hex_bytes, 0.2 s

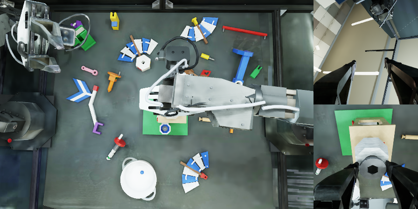R 32 497 38, -1 100 1, 100 1 -3, 38. L -211 375 131, 77 -30 -57, 35 -54 76, 43. Camera 694, -2 100 9, 100 2 0

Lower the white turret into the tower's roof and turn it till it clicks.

7FC8067FA807803801FFF800800800800800800495
